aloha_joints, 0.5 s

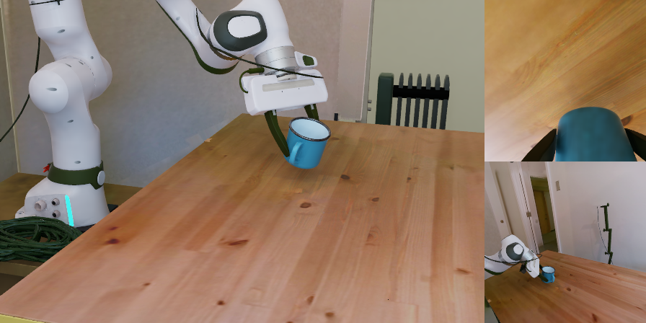R joints 0 -10 4 -144 -41 149 -57, 526 -5 69, 36 -32 -88, 65 76 -1, 82. Camera 726 -1321 466, -23 92 -31, 97 24 0
[-0.003, -0.179, 0.075, -2.508, -0.713, 2.600, -1.001, 0.97]

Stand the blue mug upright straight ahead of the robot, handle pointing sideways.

[-0.164, -0.187, 0.201, -2.601, -1.620, 2.777, -0.311, 0.78]
